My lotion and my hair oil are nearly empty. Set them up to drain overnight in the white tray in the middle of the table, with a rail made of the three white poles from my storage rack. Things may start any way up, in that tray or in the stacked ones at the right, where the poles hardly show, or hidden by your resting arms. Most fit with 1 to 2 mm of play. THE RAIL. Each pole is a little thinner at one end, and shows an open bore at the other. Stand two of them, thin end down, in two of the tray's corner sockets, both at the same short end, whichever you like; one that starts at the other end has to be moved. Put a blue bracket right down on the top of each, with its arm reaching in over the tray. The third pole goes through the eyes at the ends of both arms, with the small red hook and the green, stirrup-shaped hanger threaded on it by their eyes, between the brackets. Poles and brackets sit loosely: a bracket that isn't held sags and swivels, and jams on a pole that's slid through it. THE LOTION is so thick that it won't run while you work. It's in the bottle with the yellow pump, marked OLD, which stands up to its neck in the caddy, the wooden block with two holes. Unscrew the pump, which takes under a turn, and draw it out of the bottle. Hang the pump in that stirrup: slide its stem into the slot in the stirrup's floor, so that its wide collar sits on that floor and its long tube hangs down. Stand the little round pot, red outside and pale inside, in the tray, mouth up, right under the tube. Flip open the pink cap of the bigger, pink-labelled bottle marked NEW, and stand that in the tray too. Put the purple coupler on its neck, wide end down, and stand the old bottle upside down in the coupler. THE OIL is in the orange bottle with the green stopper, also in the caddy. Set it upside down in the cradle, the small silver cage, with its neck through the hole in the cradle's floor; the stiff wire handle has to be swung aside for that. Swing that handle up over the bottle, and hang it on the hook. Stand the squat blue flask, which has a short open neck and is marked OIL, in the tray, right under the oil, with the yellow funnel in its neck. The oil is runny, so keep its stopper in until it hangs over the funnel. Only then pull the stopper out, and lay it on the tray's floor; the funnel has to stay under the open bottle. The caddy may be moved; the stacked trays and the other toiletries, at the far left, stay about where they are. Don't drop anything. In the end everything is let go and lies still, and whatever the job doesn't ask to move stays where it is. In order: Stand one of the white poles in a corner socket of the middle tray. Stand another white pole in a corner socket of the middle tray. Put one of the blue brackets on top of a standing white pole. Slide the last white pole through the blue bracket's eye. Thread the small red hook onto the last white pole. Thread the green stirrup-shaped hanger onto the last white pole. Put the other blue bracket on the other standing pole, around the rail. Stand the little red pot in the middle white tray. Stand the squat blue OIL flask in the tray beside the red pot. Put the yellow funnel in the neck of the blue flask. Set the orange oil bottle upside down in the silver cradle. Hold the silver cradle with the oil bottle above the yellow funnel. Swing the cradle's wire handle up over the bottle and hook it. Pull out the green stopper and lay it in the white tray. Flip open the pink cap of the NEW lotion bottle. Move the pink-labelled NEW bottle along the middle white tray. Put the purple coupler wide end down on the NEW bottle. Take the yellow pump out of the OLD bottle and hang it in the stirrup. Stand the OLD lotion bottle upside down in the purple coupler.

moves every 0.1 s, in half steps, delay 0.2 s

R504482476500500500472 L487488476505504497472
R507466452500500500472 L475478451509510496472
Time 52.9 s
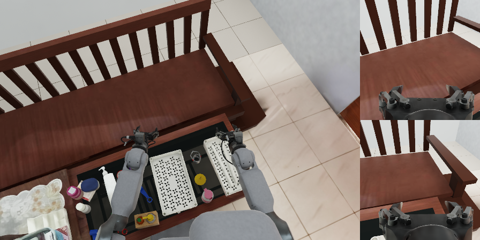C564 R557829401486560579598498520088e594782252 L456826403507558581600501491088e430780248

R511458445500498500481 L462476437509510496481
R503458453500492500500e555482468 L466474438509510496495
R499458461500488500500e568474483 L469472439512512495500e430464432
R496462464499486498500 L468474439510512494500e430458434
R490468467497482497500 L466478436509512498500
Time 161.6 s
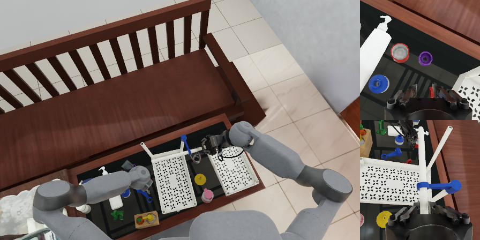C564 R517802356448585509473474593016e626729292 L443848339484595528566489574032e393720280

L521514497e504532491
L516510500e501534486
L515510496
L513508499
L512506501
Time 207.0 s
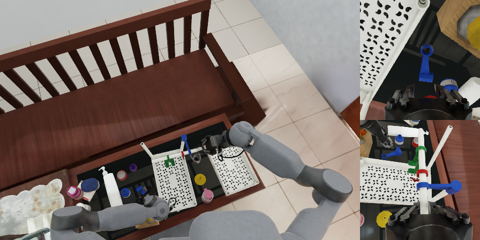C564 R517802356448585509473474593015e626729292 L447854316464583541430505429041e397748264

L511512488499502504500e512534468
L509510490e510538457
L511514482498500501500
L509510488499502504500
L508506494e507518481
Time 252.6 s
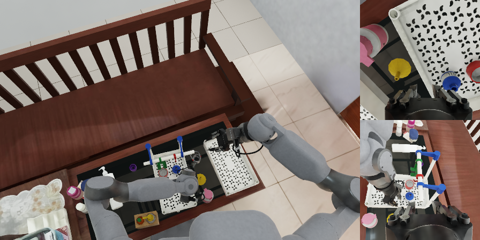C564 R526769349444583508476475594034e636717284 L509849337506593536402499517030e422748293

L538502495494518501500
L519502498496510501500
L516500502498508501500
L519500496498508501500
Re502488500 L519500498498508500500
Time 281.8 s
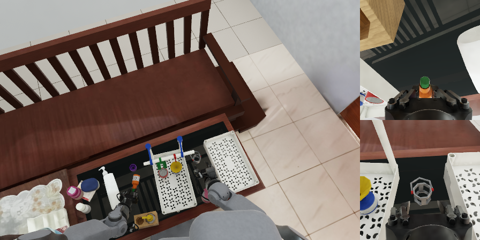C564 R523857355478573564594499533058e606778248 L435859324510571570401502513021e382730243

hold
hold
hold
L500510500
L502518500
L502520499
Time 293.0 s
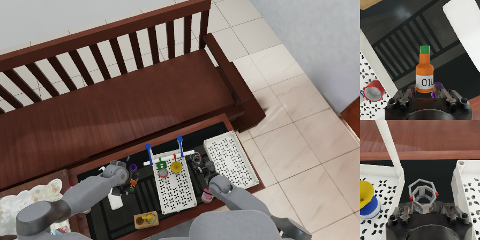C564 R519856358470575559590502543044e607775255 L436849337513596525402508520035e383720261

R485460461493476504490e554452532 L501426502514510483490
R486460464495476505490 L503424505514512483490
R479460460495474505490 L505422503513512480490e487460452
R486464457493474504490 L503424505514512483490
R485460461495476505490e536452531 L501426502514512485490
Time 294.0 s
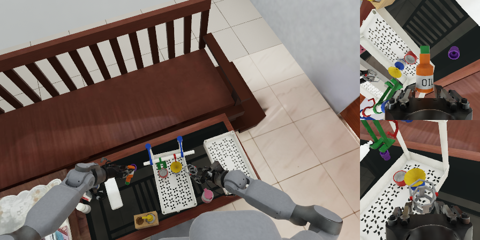C564 R512839335443577527561518577044e628754265 L439812337550578538417531546035e376703236

R482448438490464506490e518442545 L530430497520516476490
R480450446491466504490 L548452487516516475490
R480456448493468504490 L558470483516514477490
R484470465495478503490 L545488482510510484490
R482476471495484503490e496474532 L554496480508512485490
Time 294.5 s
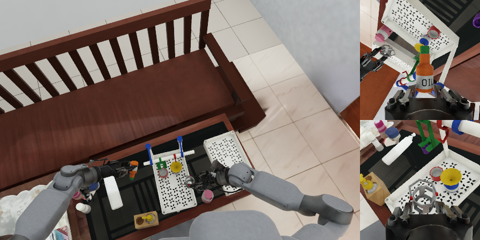C564 R507825318434575498530530591044e632743274 L449792336574554541435539566035e376701230

R473474467495482503490e493474539 L567496479511512482490
R471472466497480503490 L572500476511512482490
R454482470497488503490 L572502474511514482490
R440492477498494501490 L576500475511514480490
R429492477e462504546 L572504476511512482490
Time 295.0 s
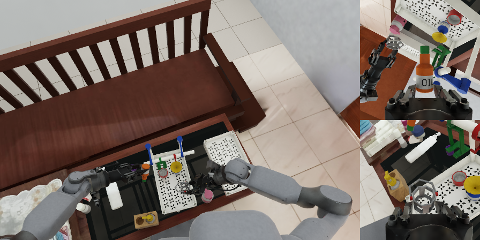C564 R501820311433573486517534593044e630739281 L465790332585538537449540576035e376704236

R460494486e478484540 L570504476511512482490
R491496496 L572502476511514482490
L565504479508512483490
L540504487505508489490
Re497472522 L534504488504506491490e505526512
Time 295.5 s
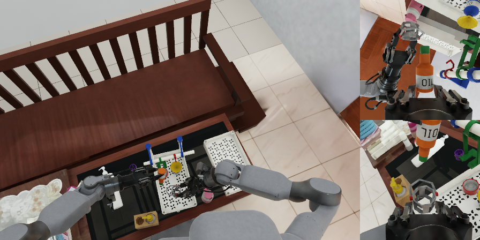C564 R493819307433573484515535592044e625738288 L483790326593520530464538585035e378710245

Re495466528 L533500492506504491490e505528512
L536498488506506491490
L527498492504504493490
L522500495503504495490
Re493466527 L519500496503504495490
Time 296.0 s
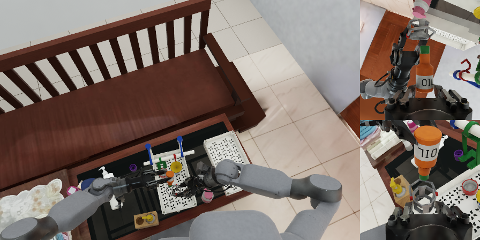C564 R493819308433573484515534593044e625735290 L490790324596513527470537588035e379716249

Re493462529 L517500496
R503502505 L515500496501502496490
L518498494503502495490
L518498494503504495490
Re493476519 L509500496e503514497
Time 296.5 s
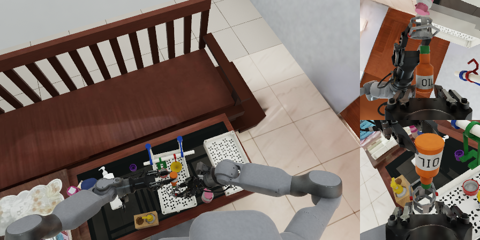C564 R492819307433573484515534593044e624731293 L494790323597508525474535590035e380718252

Re494478517 Le500510492
hold
hold
hold
L500522492
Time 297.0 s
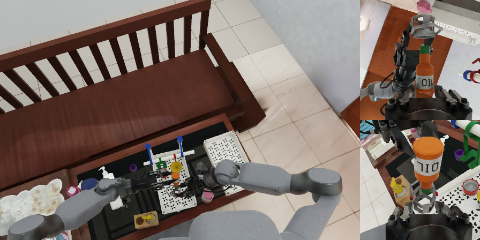C564 R492819307433573484515534593044e624729295 L496790322597506523476535591035e381721252

L502542484
L504552476498500501490
L501552478
L500544482
L502538484e506532491
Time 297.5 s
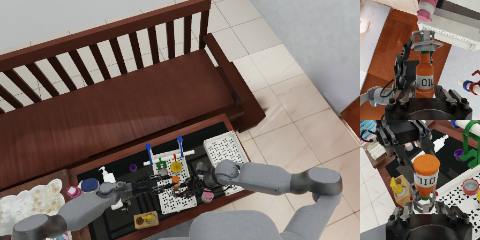C564 R492819307433573484515535593044e624729295 L496797319597507523476535591035e382724253

L503530488e508532485
L502526492
L501516494
L499518494
L501516496
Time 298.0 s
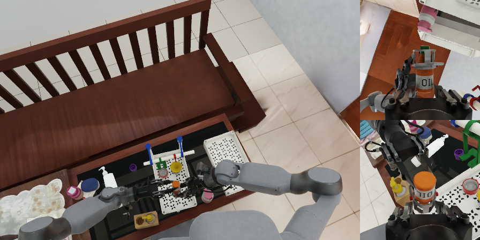C564 R492819307433573484515535593044e624729295 L496806316597507523476535590035e383730251

L501518494e505520487
L501514494e504520483
L500510498
L501512496
L501512496
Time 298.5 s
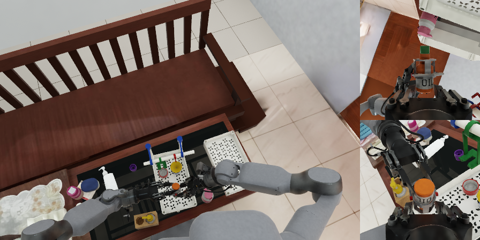C564 R492819308433573484515535593044e624729295 L496809314597507523476535590035e384733250

L500508498
Le502510490
Le502508490
hold
hold
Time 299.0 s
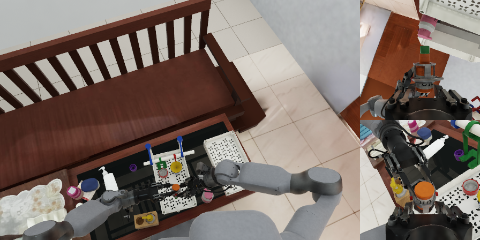C564 R492819308433573484515535593044e624729295 L496811314597507523476535590035e384735249

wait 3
L502500500498500500514
L502498500498500500514
L500498500500500500511
hold
hold
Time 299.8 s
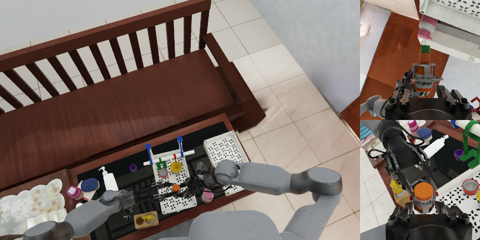C564 R492819307433573484515535593044e624729295 L496811314597507523476536590047e384735248

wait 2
L479496495
L459492492
L439494489
Re494480515 L433496488
R500500502515502499490e502478507 L456502494e494496474
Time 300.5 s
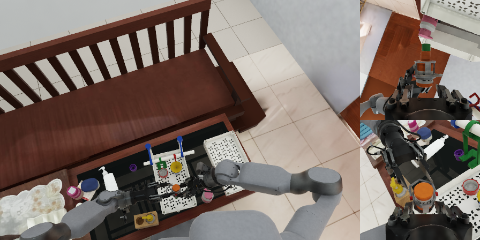C564 R492819307433573484515535593044e624728295 L490809312597507523476536590047e383733246

R499500504529502499490 L485504501e501510480
R497496489531502501490
R497498487531504501490
R497498487531504501490
R497498487529504501490
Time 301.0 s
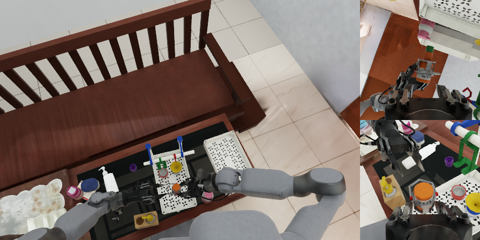C564 R493819310434575501518514597044e625727294 L484809312597507523475535590047e382731242

R497500487514502501490 L493480494489496493460
R499500487 L488458491479490487460e489482469
L484470490475486484465e492488465
L488488491475486484484
L488528489475486486500
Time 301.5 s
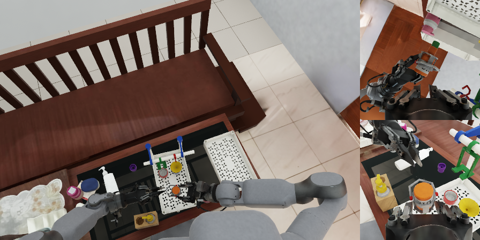C564 R493819309434573515520499598044e627729292 L482803311596503529473548583002e381730239

L488546491478486489500
Re495490511 L492548490485490494500
Re495490511 L493538494489492495500
L494532499491492496500
L497530497492494498500
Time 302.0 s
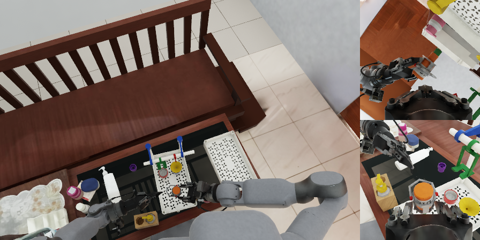C564 R493819309433573515520499598044e627728292 L480811309592499539471564571000e382734237

L494524499494496499500e510522486
L494520501495496497500e508522483
L496516501497496497500
L496516501496496499500
L496516501496496499500
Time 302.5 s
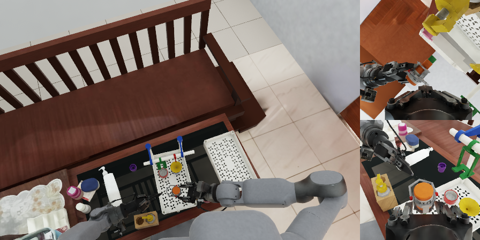C564 R493819308433573515520499598044e627727293 L479817308591499542470568567000e384739235

L496516499497496497500
L498510500
L498506500
hold
hold
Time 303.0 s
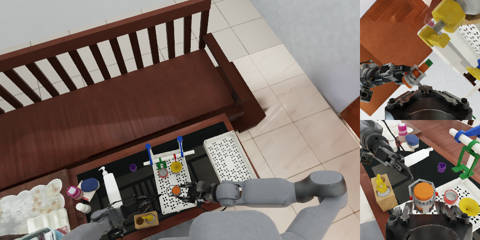C564 R493819309433573515520499598044e627727293 L479819308590499544469570564000e386741235

hold
L518500511
L538500522504500501500
L540486520
L529476515504500499500
L513464507
L504452501
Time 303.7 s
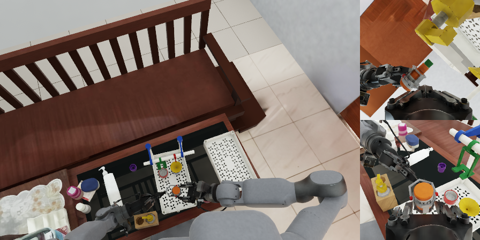C564 R493819309433573515520499598044e627727293 L484819311590499544469569565000e386742236

L506450499e486472482
L515450499e488476483
L526454496
L532460495
L536470494
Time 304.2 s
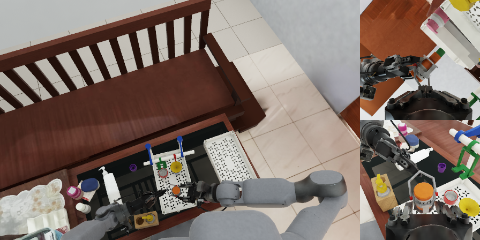C564 R493819309433573515520499598044e627727293 L487809312589499545468568566000e384737233

L538478495
L534484494
L534488494
L499492494
L466494494
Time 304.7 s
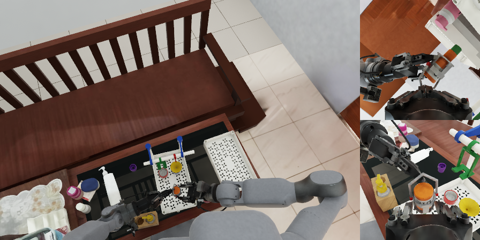C564 R493819309433573515520499598044e627727293 L496804311589499545468568566000e383735233

L466502498e495490486
L470504495e498492483
L472500487
L468504486
L474504490
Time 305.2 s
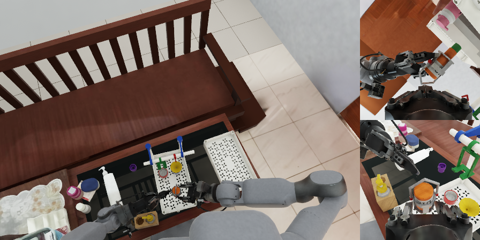C564 R492819308433573515520499598044e627727293 L489803308590498544470569566000e382733231

L479502493
L483500496
L484500496
L485502494
L483502494
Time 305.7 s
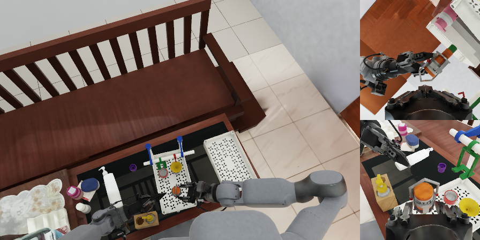C564 R492819308433573515520499598044e627727293 L485803306590498544469569566000e381731230

L484502496
L492502498
Le502504490
Le502504490
hold
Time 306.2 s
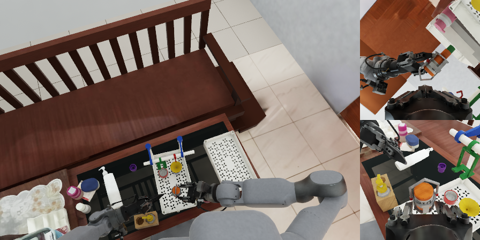C564 R492819308433573515520499598044e627727293 L482803305590498544469568566000e381730229

hold
hold
hold
hold
hold
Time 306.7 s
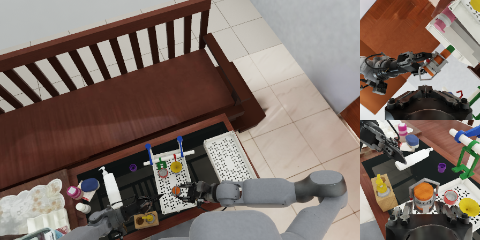C564 R492819308433573515520499598044e627727293 L482803305590498544469568566000e381730228

hold
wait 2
R499508529500516500490
R500516558500530500490
R501520566500534500490
R502520568498534500490
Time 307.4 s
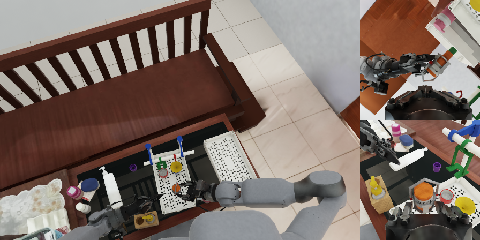C564 R493820313435573520528499596044e626729293 L482803305590498544469568566000e381730228

R500518560498530500490
R499514553500526500490
R500512541500520500490
R501506523500510500490
R499506520500510500490
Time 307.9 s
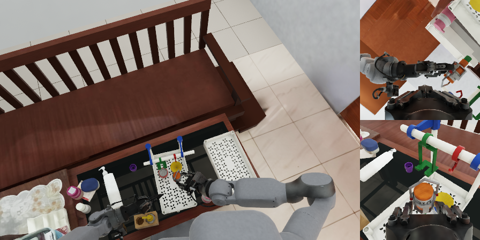C564 R493825328443574536553499585044e621737293 L482803305590498544469568566000e381730228

R499506522500512502490
R499506520500510502490
R502506519500510500490
R498504516500508500490
R499502514500506500490
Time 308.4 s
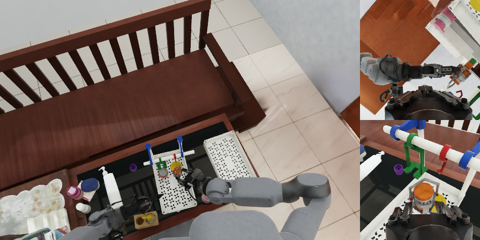C564 R493826334447574541561500579044e619739293 L482803305590498544469568566000e381730228

R503502515500508500490
R501504515500508500490
R498504508
hold
hold
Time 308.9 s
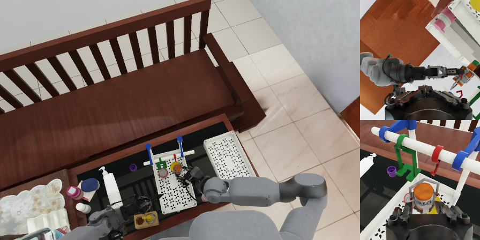C564 R493827337449574544565500576044e617741294 L482803305590498544469568566000e381730228

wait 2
R497494512
R495488521501500502490
R493488527
R494494525
R494500523
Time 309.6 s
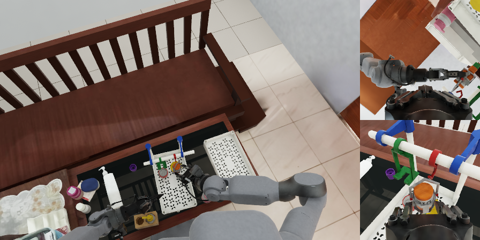C564 R492826340449573545566500575044e616741294 L482803305590498544469568566000e381730228

R495506521
R497510520
R496508517
R497504514
R497504512
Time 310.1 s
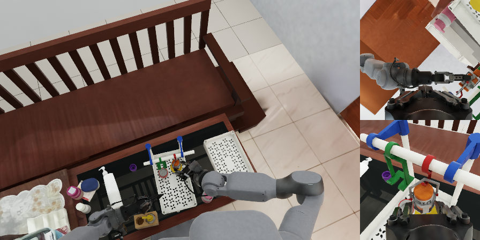C564 R491828345449573545566500575044e615741296 L482803305590498544469568566000e381730228

R497506512
R497504512
R498506508
R497510505
R500508502
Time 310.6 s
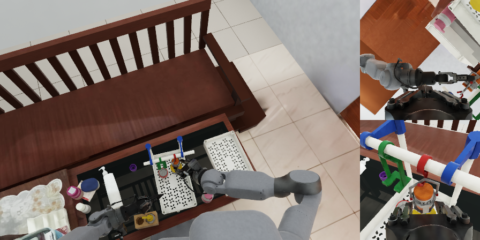C564 R491829347449573545566500575044e613742296 L482803305590498544469568566000e381730228

R500506498
R503506497
R503506497
R503504497
R503504497
R503504497
R502504499
R502504499
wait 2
R502502499500500500518
R502502500500500500518
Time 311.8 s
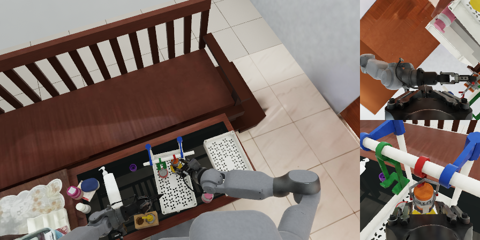C564 R490830348448573545566500575044e613742297 L482803305590498544469568566000e381730228

R500502500500500500515
R495494503500500502505
R495492503
R497494503
R498496501
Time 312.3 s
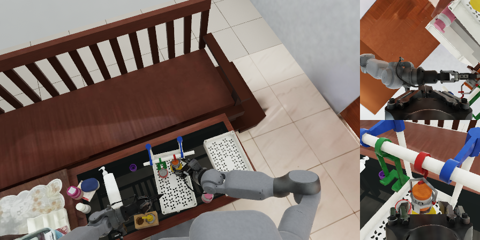C564 R491831347449573544566500575060e613742296 L482803305590498544469568566000e381730228

R508484494
R518472484
R528460476
R530454470
R517470481
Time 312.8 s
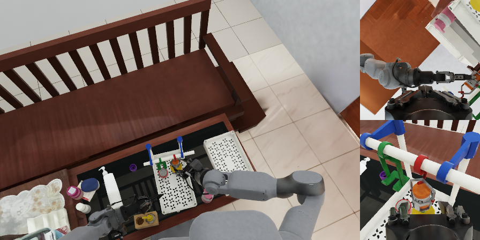C564 R494826345449573545566500575060e616740295 L482803305590498544469568566000e381730228

R504488493
hold
hold
hold
hold
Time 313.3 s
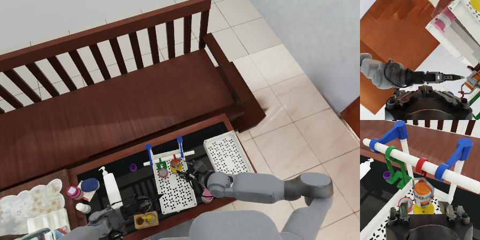C564 R496822342448573544566501575060e621738292 L482803305590498544469568566000e381730228

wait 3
R504516499507490506476
R511532498513480513476
R525550498513482513484
R521546497510484511500
R515536496506486508500
R510522500505494503500
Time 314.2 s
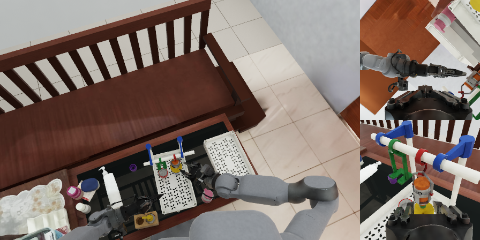C564 R498828342435562543554499584038e624737290 L482803305590498544469568566000e381730228

R509520498503494503500
R503516495505492505500
R509522498505492503500
R507522496503492505500
R507520498503492505500
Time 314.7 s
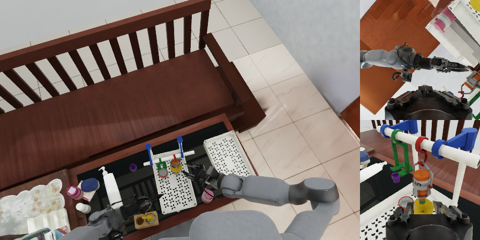C564 R499832342429557541548497588037e625738288 L482803305590498544469568566000e381730228

R507520496503492503500
R503514495
R499508496
R495502495
R497502495
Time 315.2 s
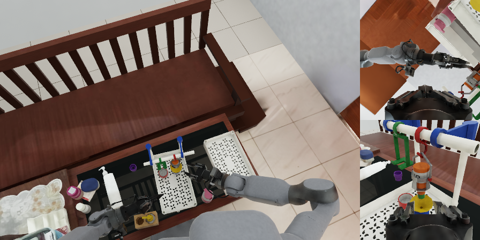C564 R501834343426554539545496589037e625739288 L482803305590498544469568566000e381730228

R497502495
R497502495
R499502496
R499502496
hold
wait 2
